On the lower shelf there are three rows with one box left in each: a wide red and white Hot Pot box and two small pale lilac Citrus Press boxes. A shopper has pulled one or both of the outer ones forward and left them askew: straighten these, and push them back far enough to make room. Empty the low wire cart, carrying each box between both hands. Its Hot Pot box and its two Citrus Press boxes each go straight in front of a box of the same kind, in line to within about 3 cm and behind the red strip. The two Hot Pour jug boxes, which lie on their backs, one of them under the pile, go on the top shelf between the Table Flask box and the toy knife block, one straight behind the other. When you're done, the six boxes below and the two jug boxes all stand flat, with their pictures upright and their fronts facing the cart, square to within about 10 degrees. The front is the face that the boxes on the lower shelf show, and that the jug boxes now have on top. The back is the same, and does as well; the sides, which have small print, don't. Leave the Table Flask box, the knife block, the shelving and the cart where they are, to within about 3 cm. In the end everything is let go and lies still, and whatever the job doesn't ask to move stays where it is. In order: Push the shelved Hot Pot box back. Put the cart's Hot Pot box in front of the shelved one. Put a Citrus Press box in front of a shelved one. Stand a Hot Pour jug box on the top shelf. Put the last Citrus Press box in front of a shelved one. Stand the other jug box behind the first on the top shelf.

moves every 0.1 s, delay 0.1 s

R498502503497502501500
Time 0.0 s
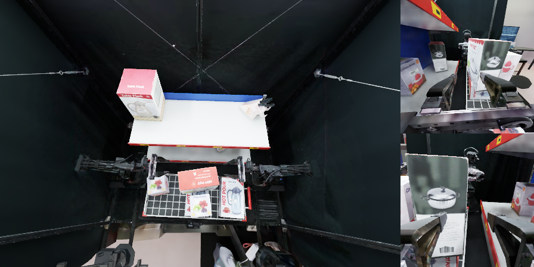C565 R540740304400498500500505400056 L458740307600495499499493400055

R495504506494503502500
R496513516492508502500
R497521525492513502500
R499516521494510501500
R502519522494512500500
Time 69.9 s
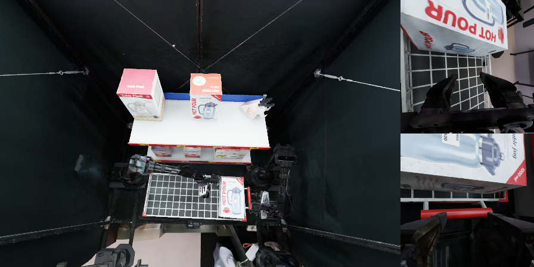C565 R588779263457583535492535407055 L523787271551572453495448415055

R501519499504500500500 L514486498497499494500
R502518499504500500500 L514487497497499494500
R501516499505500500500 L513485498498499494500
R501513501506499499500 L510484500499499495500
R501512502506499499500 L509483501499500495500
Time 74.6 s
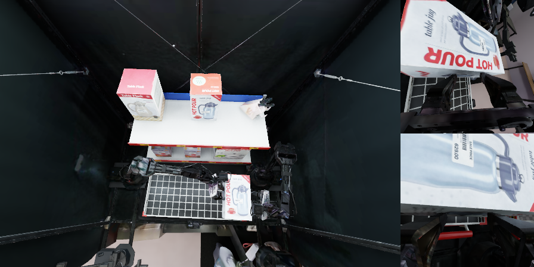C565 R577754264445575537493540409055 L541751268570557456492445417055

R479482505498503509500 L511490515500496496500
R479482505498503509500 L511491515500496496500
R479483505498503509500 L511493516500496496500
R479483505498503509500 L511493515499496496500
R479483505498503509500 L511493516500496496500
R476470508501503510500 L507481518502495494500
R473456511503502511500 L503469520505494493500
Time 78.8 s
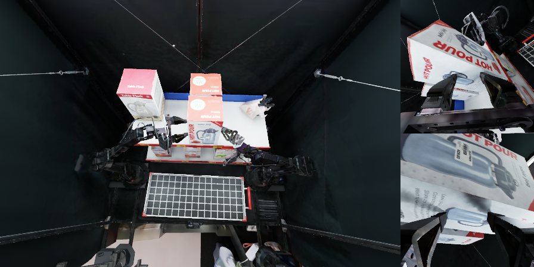C565 R527669339419481555503593536055 L490667336596516523499583444055

R478525485501489496500 L528542504499499507500
R478525484501489496500 L528541503499499508500
R479523484500490497500 L527539501498499507500
R479518482500491497500 L528535498497500506500
R478517481499491497500 L528534496497502506500
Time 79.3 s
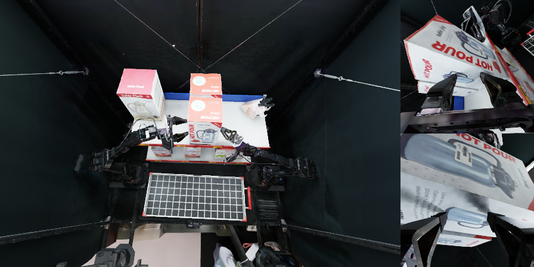C565 R527674341417481553503593538055 L490672339594519528499584446055

R477518480499491496500 L530534495497503506500
R477518481499491496500 L530536494496503506500
R477519481499491496500 L530536495496503506500
R477518481499491496500 L530535495496503506500
R477518481498491496500 L530535495496503506500
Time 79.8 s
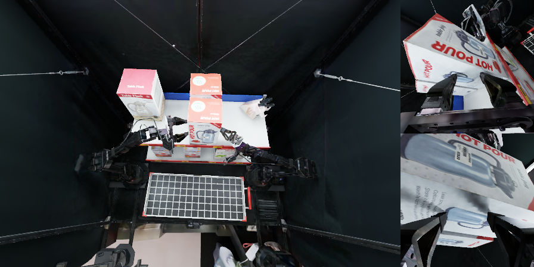C565 R527675340417481553503592538055 L490673339594519529499584446055

R477517481498492497500 L530534495496503506500
R477517482498492496500 L530534495496503506500
R477518482498492496500 L530534495496503506500
R477517481498492496500 L530534495496503506500
R477517482498492497500 L529534495496503506500
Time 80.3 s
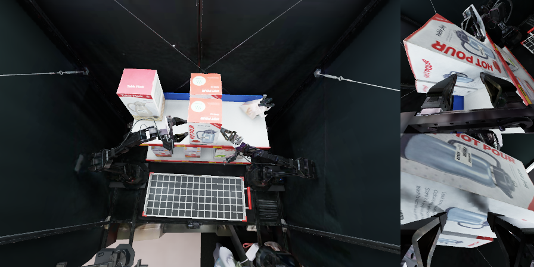C565 R527675340417481552503592539055 L490673339594519529499584447055

R477517482498492497500 L530535495496503506500
R477517481498492496500 L530534495496503506500
R477516481498491496500 L530534495495503507500
R477517481498491496500 L530534495495503507500
R476517482497492496500 L530534495495503507500
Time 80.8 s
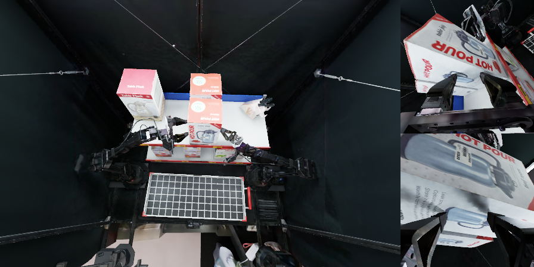C565 R527675340417481552503592539055 L490674339594519528499585447055

R477516481497492496500 L530534496496502506500
R482513484498493497500 L523529498496502506500
R488508486498494498500 L516525500496501505500
R494504489498495499500 L509521503497500504500
R499500491498496501500 L504517505497499504500
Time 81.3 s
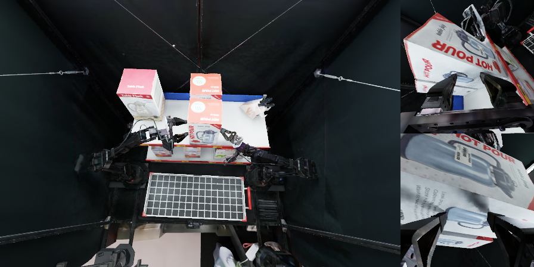C565 R527676340416482552504592539055 L490674339594519528499584446055

R504497494498497501500 L500515507497499504500
R510494496499498502500 L495513508498499503500
R514491495496498503500 L494515505497499503500
R516490494493498504500 L496519500494500503500
R515489490488496506500 L498525492492501503500
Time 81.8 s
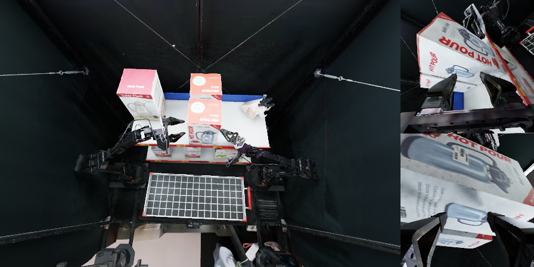C565 R530675338415483550502594535055 L484673338594518528500584446055

R514486486484494507500 L499529487489502502500
R511487482481493507500 L502531481488503502500
R510489480480491507500 L504532476488505502500
R508495478479490507500 L505533474488505502500
R506498477478489506500 L506534474488505502500
